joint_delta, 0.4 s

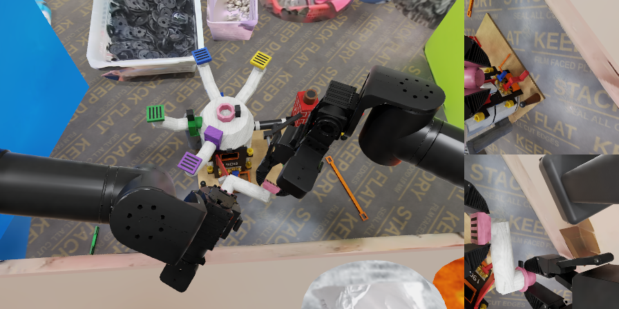R joints -104 -48 100 -105 -21 -11 77, 394 -81 199, -18 31 -94, 47 86 20, 36. L joints 62 147 71 -130 -26 -19 -71, 368 24 180, 48 -8 -87, 47 86 18, 25. Camera 146 3 873, 42 0 -91, 0 -100 0

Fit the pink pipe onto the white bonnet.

R500501499503499499502464 L499500500501499495499513
